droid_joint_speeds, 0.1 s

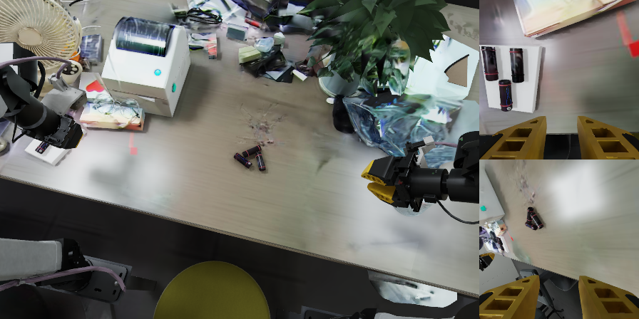R joints -17 92 71 -68 -43 8, 303 -271 154, 21 65 -73, -32 -66 -68, 33. L joints 22 83 62 -57 1 29, 269 407 112, 20 7 -98, -11 -99 -9, 25. Camera 24 -7 698, 43 3 -90, 20 -98 7

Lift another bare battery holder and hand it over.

[-0.26, 0.37, 0.36, -0.35, 0.01, -0.44, 0.64, -0.41, -0.21, -0.19, 0.08, -0.13, -0.56, 0.74]
